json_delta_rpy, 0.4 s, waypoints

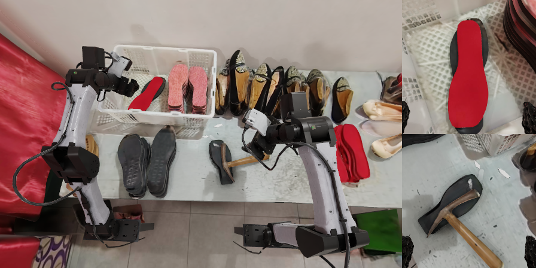R 306 -189 261, 23 46 -86, 89 -46 -1, 94. L 545 283 202, 54 -25 -81, -41 -91 0, 92. Camera 39 -24 916, 38 0 -92, 4 -100 1

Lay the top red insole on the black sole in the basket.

{"done": true}
